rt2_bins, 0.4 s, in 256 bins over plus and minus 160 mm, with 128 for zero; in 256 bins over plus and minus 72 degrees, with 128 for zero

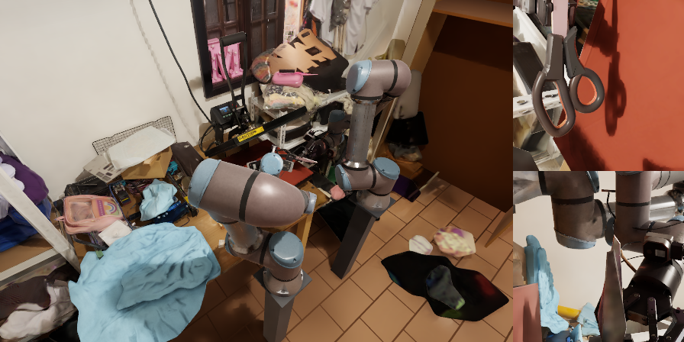R 316 -110 172, -4 99 11, 9 -11 99, 16. L 372 39 201, 58 -53 -62, -30 57 -76, 57. Camera -302 691 1018, 56 -47 -69, -64 -76 0

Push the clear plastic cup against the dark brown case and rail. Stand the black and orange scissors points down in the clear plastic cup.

0 130 119 130 138 138 130 254 108 87 137 111 131 123 69
